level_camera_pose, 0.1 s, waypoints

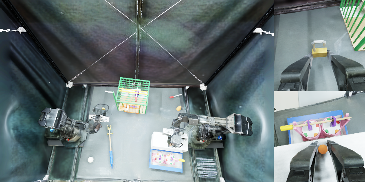R 239 1051 116, -17 72 -67, -97 -1 25, 15. L -243 1165 396, 14 49 86, 99 -1 -15, 28. Camera 1234, 2 90 44, 100 -2 0
R560763279483572433403499525015 L439791349514549586599499485028

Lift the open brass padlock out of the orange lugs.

R560763279483573434403500525010 L438798358510549587599500488000
